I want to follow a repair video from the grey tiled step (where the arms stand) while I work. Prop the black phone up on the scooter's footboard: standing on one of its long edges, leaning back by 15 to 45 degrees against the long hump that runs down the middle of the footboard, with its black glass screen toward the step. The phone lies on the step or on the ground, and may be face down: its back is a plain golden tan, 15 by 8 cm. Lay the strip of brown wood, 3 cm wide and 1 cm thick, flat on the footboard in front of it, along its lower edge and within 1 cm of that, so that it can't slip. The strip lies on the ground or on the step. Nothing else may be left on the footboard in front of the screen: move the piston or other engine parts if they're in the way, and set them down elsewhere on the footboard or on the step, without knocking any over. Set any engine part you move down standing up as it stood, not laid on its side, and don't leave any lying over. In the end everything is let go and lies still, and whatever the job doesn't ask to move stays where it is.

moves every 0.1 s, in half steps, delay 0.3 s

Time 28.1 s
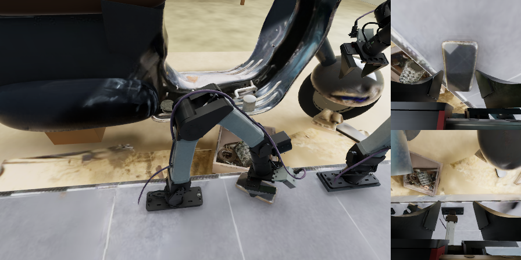C544 R653593419495589545600501509087 L561670343533592478451497413082

L500504502500500500460
L500504502
L500504502
L500494502
L500484502
L500456502
L500426502
L498390516504500498490
L501360530507498495490
L491360567513494491490
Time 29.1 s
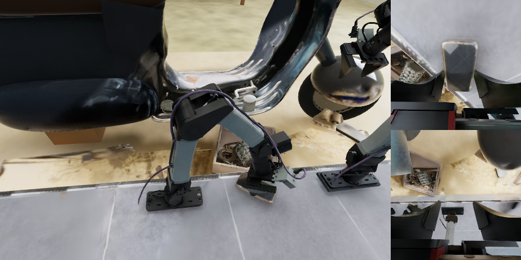C544 R653593419495589545600501509087 L560669343532592478451496413077

L474378602519492492490
L450400640533484495490
L442406657545480494490
L446398665553478491490
L453388674560478486490
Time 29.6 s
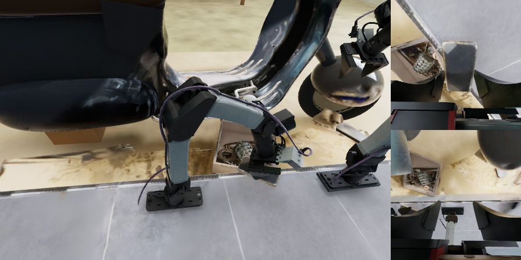C544 R653593419495589545600501509087 L560652354536592485457503410077

L460382681566476484490
L462380683568476485490
L470376686570478483490
L473370692572476479490
L475364694576476479490
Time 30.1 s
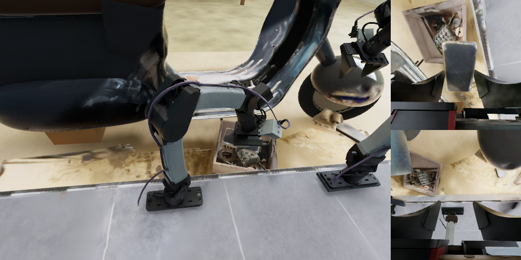C544 R653593419495589545600501509087 L548642383535592516474526407077

L475360694578476480490
L477360693576476481490
L479362693574476483490
L478376681566480484490
L477382671562482486490
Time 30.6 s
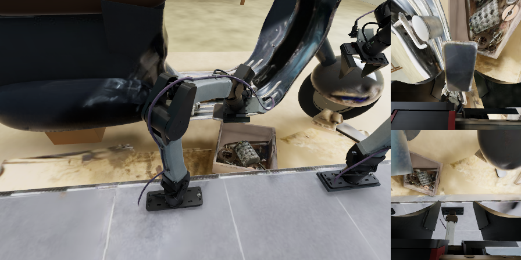C544 R653593419495589545600501509087 L539631414534579550492556417077

L480406647552488487490
L483428633547492489490
L487456607539496490490
L493474592535500491490
L499478574531502491490
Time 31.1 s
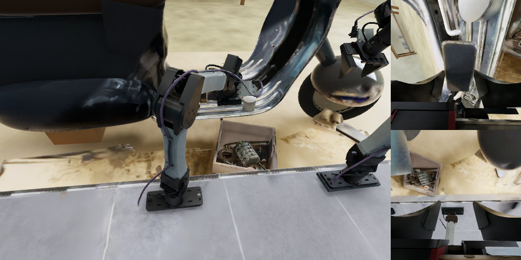C544 R653593419495589545600501509087 L533626440529565570504573431077

L500486562527502493490
L501480550525504492490
L504468545525504492490
L504454539525504492490
L504444537523504492490
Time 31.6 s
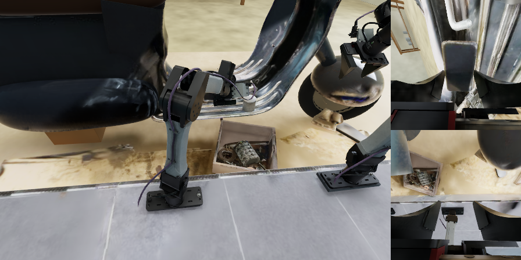C544 R653593419495589545600501509087 L530633451527561575506577436077

L505444533523504492490
L503448530521504492490
L503448530521502494490
L501448530519502494490
L501450530519502494490
